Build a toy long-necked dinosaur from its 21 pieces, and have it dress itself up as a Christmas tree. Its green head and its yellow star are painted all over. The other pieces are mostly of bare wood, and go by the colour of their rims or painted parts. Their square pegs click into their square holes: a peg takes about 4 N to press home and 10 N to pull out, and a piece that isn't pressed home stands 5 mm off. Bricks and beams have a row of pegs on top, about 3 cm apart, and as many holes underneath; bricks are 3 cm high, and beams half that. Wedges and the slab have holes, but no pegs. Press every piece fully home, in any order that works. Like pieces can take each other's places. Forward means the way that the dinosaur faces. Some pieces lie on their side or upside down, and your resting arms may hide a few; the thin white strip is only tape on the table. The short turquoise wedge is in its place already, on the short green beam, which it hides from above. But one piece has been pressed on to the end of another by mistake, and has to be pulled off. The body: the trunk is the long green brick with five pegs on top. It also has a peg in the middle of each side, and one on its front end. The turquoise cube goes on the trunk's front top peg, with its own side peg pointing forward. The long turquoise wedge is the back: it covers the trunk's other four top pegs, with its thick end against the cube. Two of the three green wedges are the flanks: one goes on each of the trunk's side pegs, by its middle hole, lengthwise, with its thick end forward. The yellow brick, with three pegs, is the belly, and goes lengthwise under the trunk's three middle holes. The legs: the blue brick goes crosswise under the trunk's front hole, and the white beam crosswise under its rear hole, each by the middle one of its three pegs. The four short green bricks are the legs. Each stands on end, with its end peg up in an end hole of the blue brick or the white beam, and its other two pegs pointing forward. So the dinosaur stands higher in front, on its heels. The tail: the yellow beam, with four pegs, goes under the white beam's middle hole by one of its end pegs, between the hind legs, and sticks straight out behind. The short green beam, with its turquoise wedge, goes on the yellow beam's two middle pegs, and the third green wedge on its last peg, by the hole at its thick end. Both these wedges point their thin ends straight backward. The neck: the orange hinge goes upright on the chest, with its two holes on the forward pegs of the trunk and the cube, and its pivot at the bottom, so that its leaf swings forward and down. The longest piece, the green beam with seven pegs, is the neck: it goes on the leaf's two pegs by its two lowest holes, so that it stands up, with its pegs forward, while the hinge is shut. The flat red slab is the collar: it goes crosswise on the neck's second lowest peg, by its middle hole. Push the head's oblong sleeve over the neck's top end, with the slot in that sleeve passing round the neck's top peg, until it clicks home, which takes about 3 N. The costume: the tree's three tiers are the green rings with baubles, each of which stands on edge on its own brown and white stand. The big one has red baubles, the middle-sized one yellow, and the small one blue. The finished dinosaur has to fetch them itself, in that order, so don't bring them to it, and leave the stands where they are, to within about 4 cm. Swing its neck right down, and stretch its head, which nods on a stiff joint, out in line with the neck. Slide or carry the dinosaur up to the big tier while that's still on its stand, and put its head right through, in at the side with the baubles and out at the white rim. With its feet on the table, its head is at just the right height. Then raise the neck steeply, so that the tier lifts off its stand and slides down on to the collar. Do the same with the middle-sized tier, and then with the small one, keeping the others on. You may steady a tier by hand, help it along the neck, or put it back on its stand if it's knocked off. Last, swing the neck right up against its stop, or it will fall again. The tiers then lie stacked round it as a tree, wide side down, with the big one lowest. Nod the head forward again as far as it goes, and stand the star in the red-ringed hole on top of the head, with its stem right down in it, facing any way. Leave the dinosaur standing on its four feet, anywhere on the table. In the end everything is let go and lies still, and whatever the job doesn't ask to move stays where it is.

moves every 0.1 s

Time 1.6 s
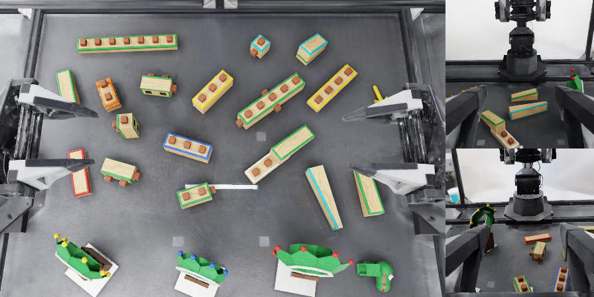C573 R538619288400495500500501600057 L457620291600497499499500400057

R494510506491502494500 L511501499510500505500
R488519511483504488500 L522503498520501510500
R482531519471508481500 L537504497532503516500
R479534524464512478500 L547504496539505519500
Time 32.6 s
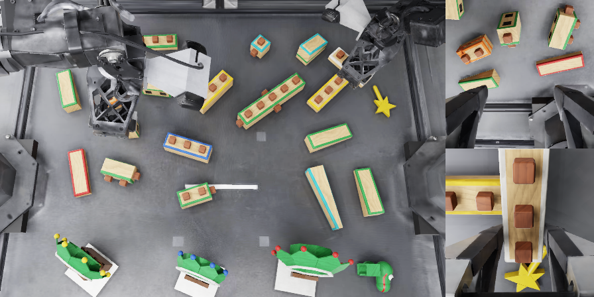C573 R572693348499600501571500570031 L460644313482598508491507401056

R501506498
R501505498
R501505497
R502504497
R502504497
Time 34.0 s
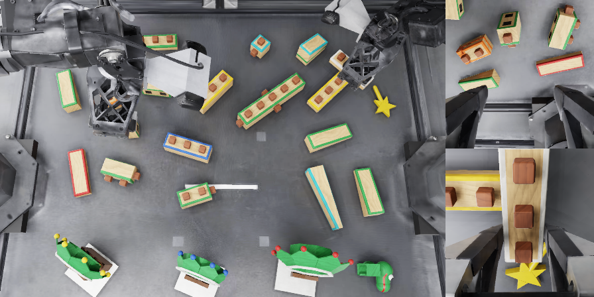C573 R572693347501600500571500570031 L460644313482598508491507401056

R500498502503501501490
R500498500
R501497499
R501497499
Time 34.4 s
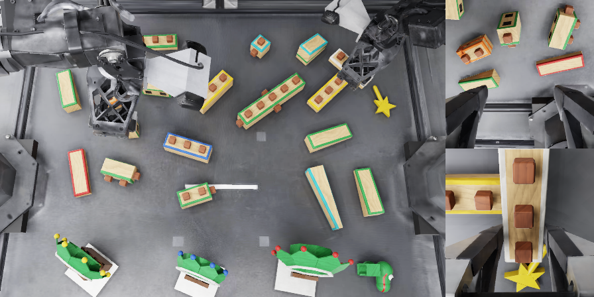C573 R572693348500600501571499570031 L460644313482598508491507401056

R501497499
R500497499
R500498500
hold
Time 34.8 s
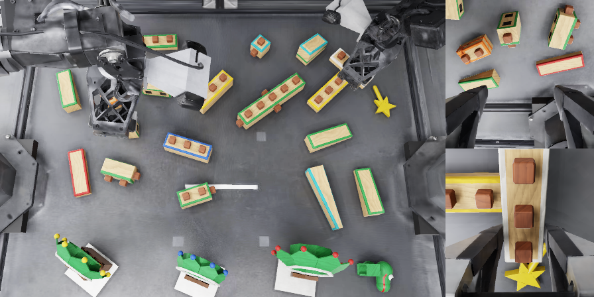C573 R572693348500600502572499570031 L460644313482598508491507401056

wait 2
R501500500
hold
R502501500
R501501500
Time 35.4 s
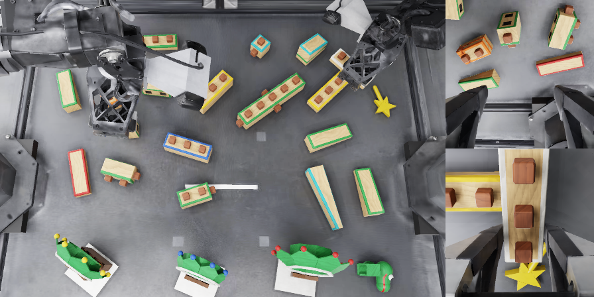C573 R572693347500600502572499570031 L460644313482598508491507401056

R501502500
R501502501
R501503501
R501504500
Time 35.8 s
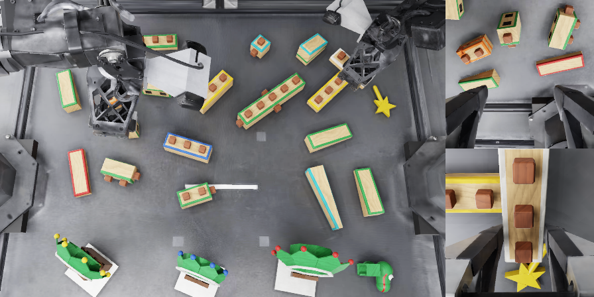C573 R572693348499600503572499570031 L460644313482598508491507401056

R502505500
R502505500
R502505500
R502505499
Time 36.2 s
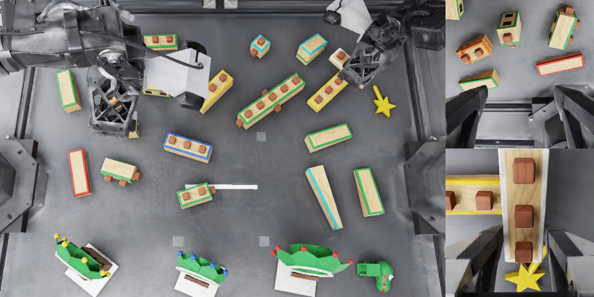C573 R572693348499600503572499570031 L460644313482598508491507401056

R503504499
R503504499
R502503500
R501503500
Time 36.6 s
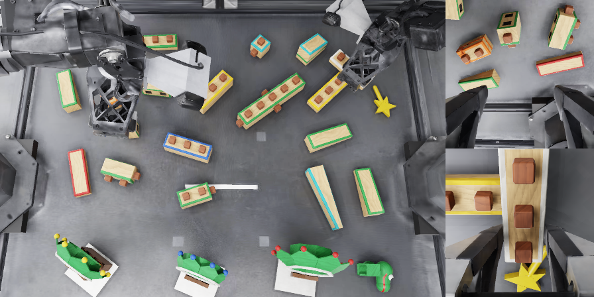C573 R572694348500600502572499570031 L460644313482598508491507401056

hold
hold
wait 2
R502502499
R502505498499500499490
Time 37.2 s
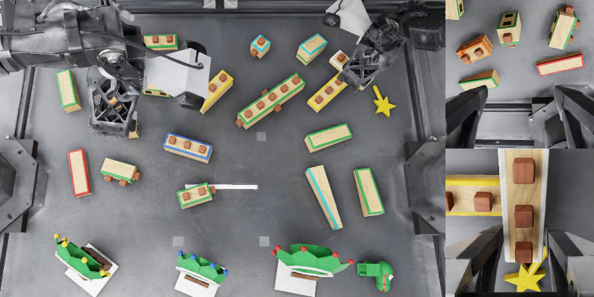C573 R572695347500600502572499570031 L460644313482598508491507401056

R503507497
R502508497498500498490
R503507497
R502505496500500500490
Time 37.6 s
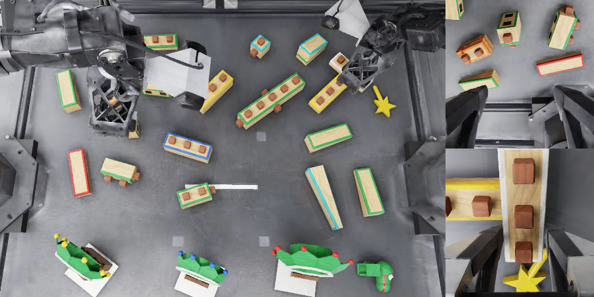C573 R573696347501600501572499570031 L460644313482598508491507401056

R502504497502500502490
R501503498499500502490
R501502498495500501490
R501502498495500497490
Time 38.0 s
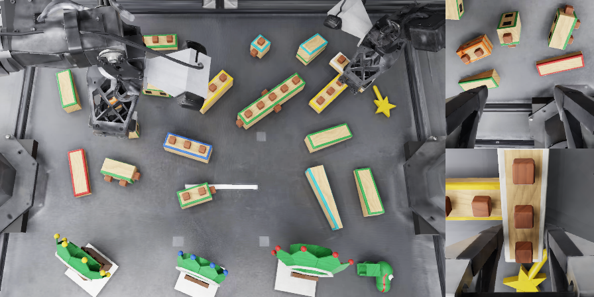C573 R573696347499600501572501570031 L460644313482598508491507401056

R501501498496500494490
R501502498501500494490
R501502498505500496490
R501503498503499501490
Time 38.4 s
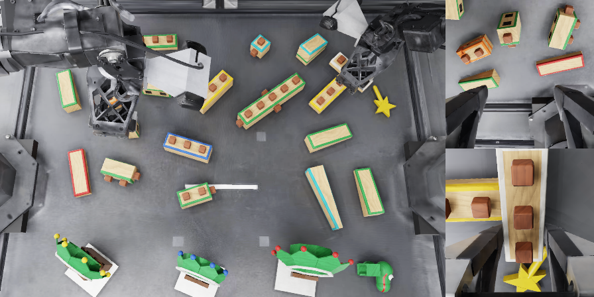C573 R573696347503600502572496569031 L460644313482598508491507401056

R501503498500499504490
R500502498499499503490
R500502498498499500490
R500502498
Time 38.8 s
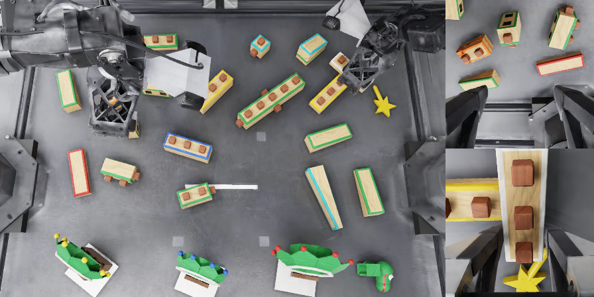C573 R573696347500600502572498570031 L460644313482598508491507401056

R501502497
R500502498
R501502498
R500502498
R500502498
R500502498
R500502498
R500502498
R501503498
R500491499500499500490 L495509509500501505500
R499480501501499501490 L490520517500501509500
R498459503 L493532529500501513500
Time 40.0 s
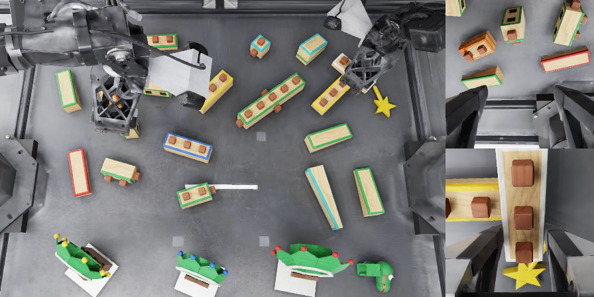C573 R574694346502600500571499570031 L459647316477597509489506401056

R495441506 L499538536500501515500
R493440504502517502490 L512545541499502514500
R492447500501533502490 L524546544499502512500
R490465497500546503490 L530548544499502510500
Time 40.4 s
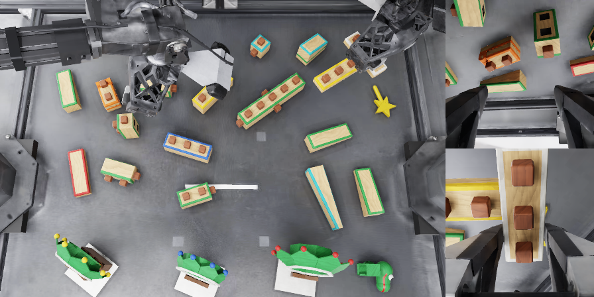C573 R573677347502600500588499547031 L464663330461592508486503401056

R487478494500550503490 L531549543499501508500
R485487494500552502490 L526546537499501506500
R485490495501552502490 L522543533499501505500
R485492495501551502490 L515532525499501503500
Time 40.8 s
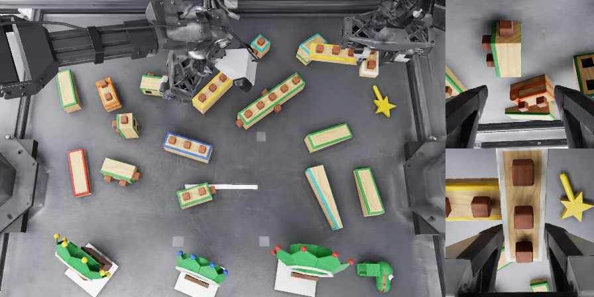C573 R570674344501600498598499480031 L473681342453588506485499401056

R485494495500551502490 L509523518500501503500
R485494494500552501490 L505510511
R485495494499552501490 L503502506
R485496494499551500490 L502497503
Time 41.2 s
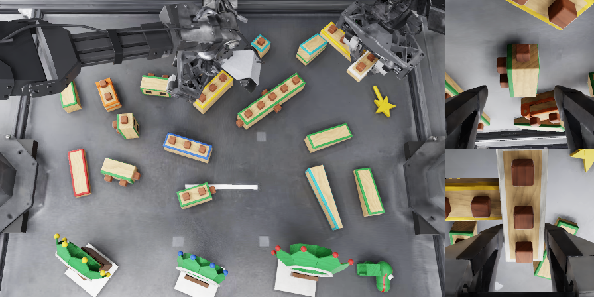C573 R567673342499600497562498421031 L474686345451587507485499401056

R485497494499551500490 L501496502
R485500493498551500490 L501495502
R486503493498550500490 L501496501
R487521496499538499490 L501496501
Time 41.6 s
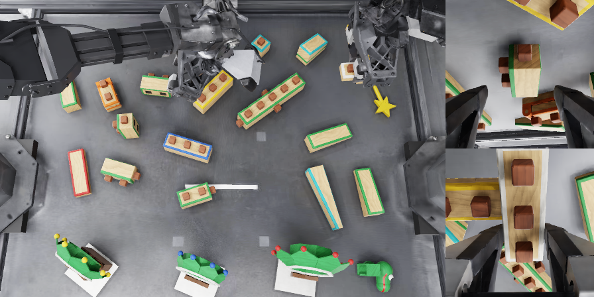C573 R563675340498600496500496400031 L475686345451587507484499401056

R489538497499526499490 L501497501
R495545496499513499490 L500498501
R499545495499504500490
R500534495
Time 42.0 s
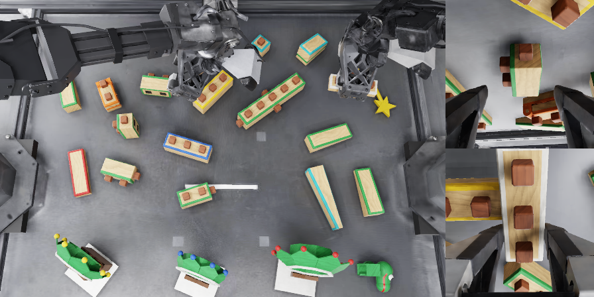C573 R561689340498600496483496402031 L475685345451587507484499401056

R500525496
R500517497
R500512497
R500507497500499499514
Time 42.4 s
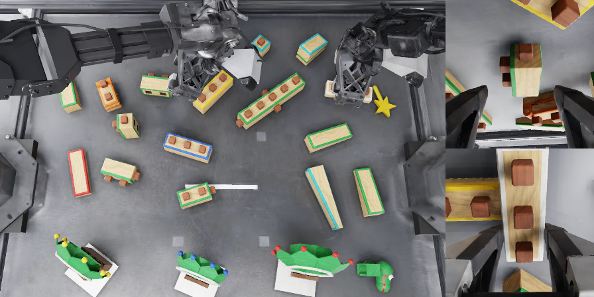C573 R561695340498600497482496402031 L475685345451587507484499401056

R500503497500499499512
R500502496500499499510
R500502496
R500501496
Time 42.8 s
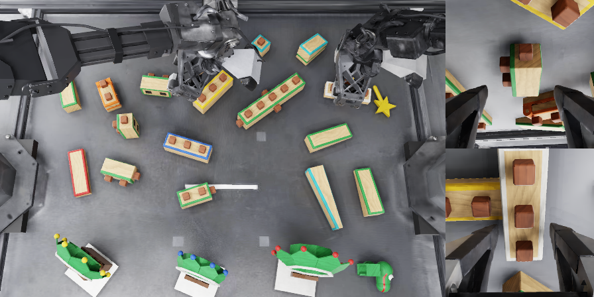C573 R561696340498600497483497402041 L475685345451587507484499401056

R500500497
hold
hold
R500487500
R500473501
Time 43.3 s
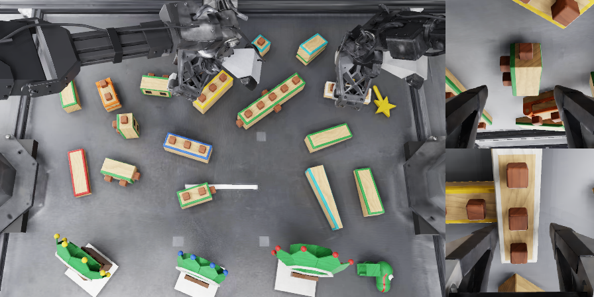C573 R562695338500600495483495402041 L475685345451587507484499401056

R492459505501487502516
R485452509502474503516
R479455510503461503509
R476459510503454503500
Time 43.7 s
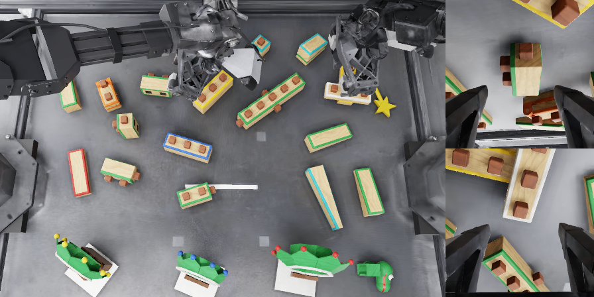C573 R558682340500600495519495402056 L475685345451587507484499401056

R475461509503451503500
R475461509503451504500
R475461507504451504500
R476461506504451503500
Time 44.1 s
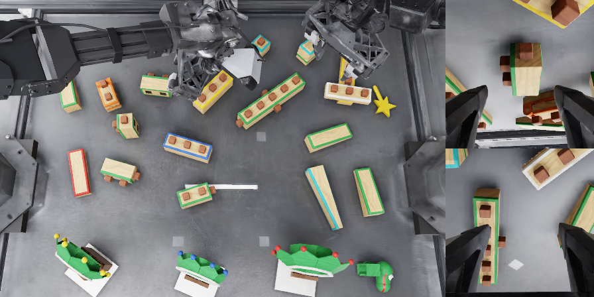C573 R551671342500600496573498432056 L475685345451587507484499401056

R479463505504455503500
R481466504503460503500
R485472504503471502500
R488478504503479502500
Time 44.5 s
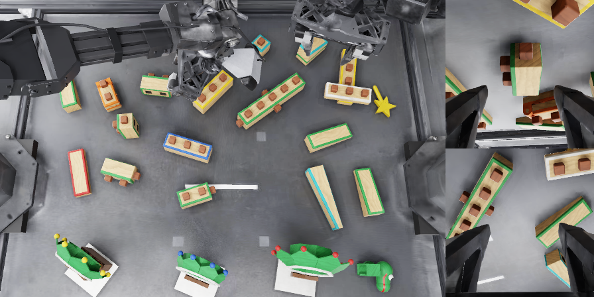C573 R546662342500600498596499471056 L475685345451587507484499401056

R492486504502488502500
R494491504502495502500
R495493504502498502500
R495493505502499502500
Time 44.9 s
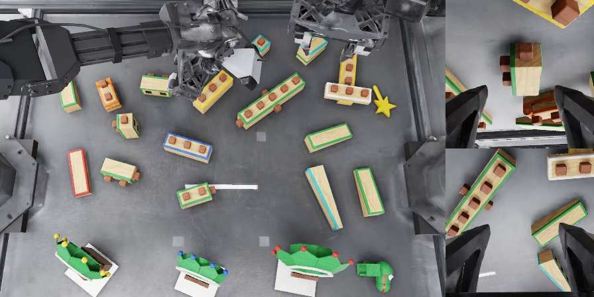C573 R546660342501600498597499478056 L475685345451587507484499401056

R495493504
R495494504
R496495503
R498497502
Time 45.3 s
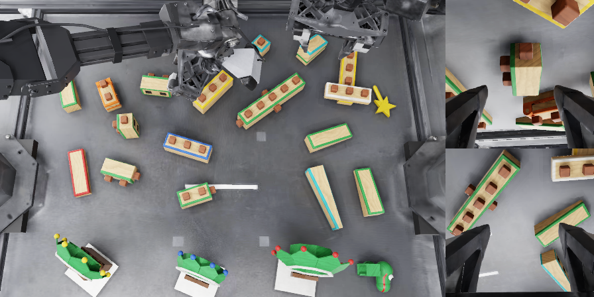C573 R545659342499600499598500478056 L475685345451587507484499401056

R499498501
hold
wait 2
R500509511500508500500 L496508500500499501500
R501520521499515500500 L492516500
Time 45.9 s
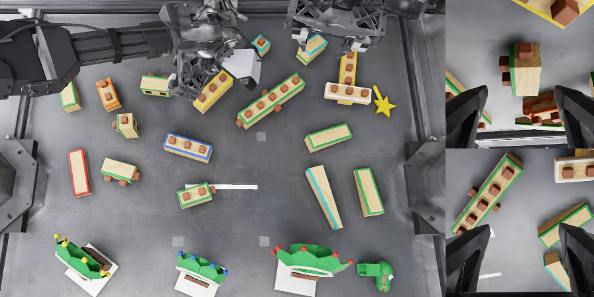C573 R544660344499600499597501475056 L474686345451587507484499401056

R506534537500526499500 L491518500500499502500
R511542547499534499500 L491517501
R513544547500534499500 L491516502
R515543543500531498500 L491516502
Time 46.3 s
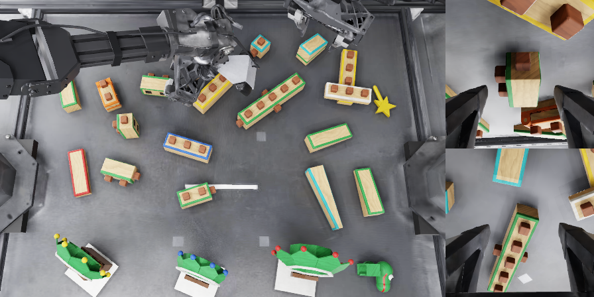C573 R547674358500600499581500442056 L472690345451587507484499401056

R514533532500524499500 L491515502
R512524523499518499500 L491515502
R508512513500510499500 L491515502
R505505506500505500500 L491515503
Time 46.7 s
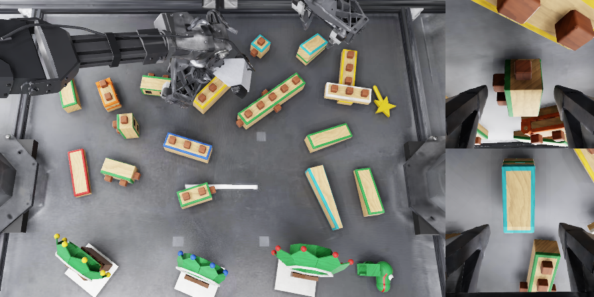C573 R550682365501600499569499428056 L471694345451587507484499401056

R503501502 L490515502
R503501501 L490515502
R503501501 L493512502
R504501500 L494509501
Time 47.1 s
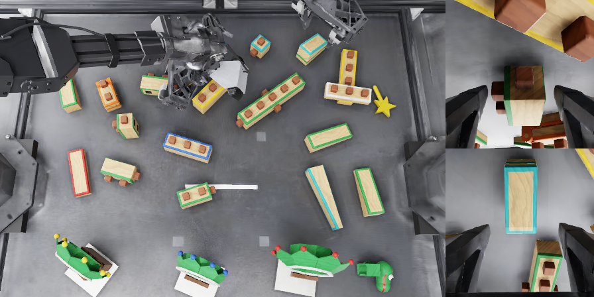C573 R550682365501600500569499428056 L469696346451587507485500401056

R504501501 L495506501499499502495
R503501500 L496506501499498502495
R502501499 L496506501
R501501498 L496506501
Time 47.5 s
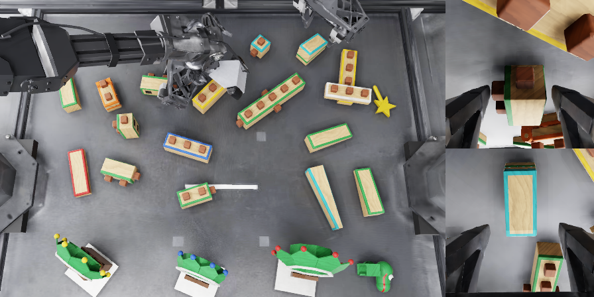C573 R550682366500600499568499427056 L468697346451587507485499401052

L498506501
L499504500
L499503499500500500460
L500501500500500500460
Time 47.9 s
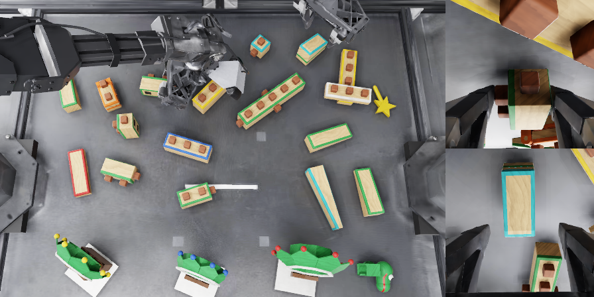C573 R550682366501600499568499427056 L468698346450586506486499401043

L500500500500500500460
L500500500500500500460
L500501500500500500460
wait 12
R499508502500500499491 L499485499
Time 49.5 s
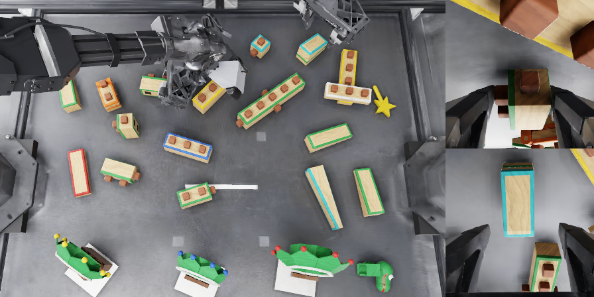C573 R550682366501600499568499427055 L468698346450586506486499401043

R497517504500500499491 L498470498
R497523504500500499494 L493448495
R498524503 L490430492
R499523501 L487431492502501496490
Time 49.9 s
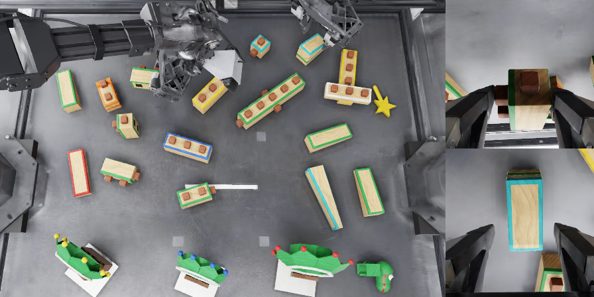C573 R550688367501600500568499426048 L465683345449586505487498401043

R500524500 L485441491502501496490
R500523500 L488462498505499491490
R501522499 L491478504509498485490
R501515499 L496497515514495474490
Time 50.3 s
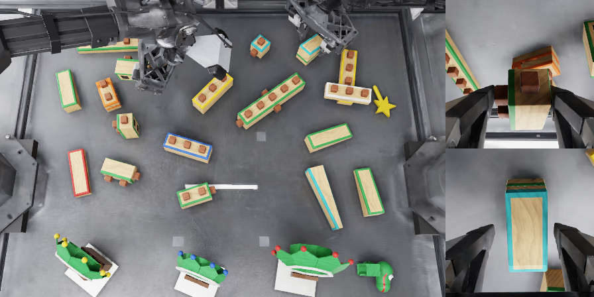C573 R549695367501600500568499426048 L461673344459591510489506401043

R501509499 L500508524518492465490
R501505499499499499492 L504510530521489457490
R501504500499499499492 L506508532523488453490
R501504499499499499460 L511497532522488450490
